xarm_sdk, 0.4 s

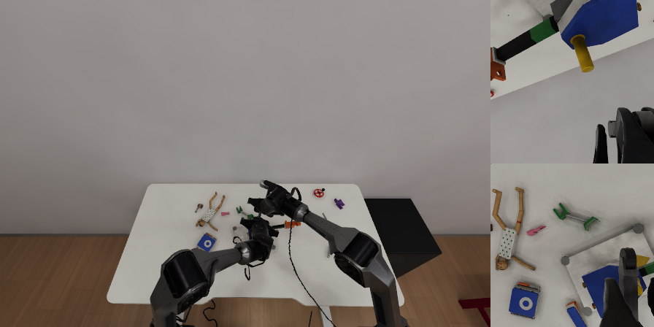R 406 26 228, 34 19 -92, -24 -93 -28, 26. L 363 40 221, 75 0 -67, 24 93 28, 10. Camera -49 76 1019, 67 2 -75, 1 -100 -2
right.set_servo_cartesian([406.3, 25.5, 228.2, -163.3, -15.7, -19.3])
right.set_gripper_position(222)
left.set_servo_cartesian([362.9, 39.8, 221.1, 157.5, 43.8, 149.5])
left.set_gripper_position(82)

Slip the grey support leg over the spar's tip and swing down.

right.set_servo_cartesian([393.1, 18.9, 280.8, -160.8, -17.9, -17.8])
right.set_gripper_position(228)
left.set_servo_cartesian([362.5, 40.2, 220.5, 157.5, 43.7, 149.4])
left.set_gripper_position(0)
